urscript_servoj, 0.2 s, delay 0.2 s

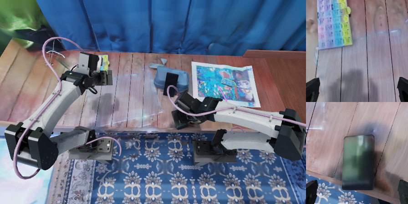R joints 58 63 35 -45 14 37, 149 -147 98, 36 13 -92, 33 -94 -1, 90. L joints -13 60 49 -39 -9 -11, 294 269 202, 65 1 -76, 2 -100 1, 89. Camera -189 20 854, 47 -1 -88, 2 -100 2
servoj([1.0127, 1.0914, 0.6174, -0.7800, 0.2397, 0.6384]) # right
rq_move(0) # right
servoj([-0.2276, 1.0537, 0.8537, -0.6757, -0.1595, -0.1942]) # left
rq_move(2) # left

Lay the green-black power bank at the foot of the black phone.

servoj([1.0303, 1.1022, 0.6067, -0.7532, 0.2724, 0.6710]) # right
servoj([-0.0267, 1.0760, 0.9867, -0.8461, -0.0022, -0.0148]) # left
rq_move(0) # left
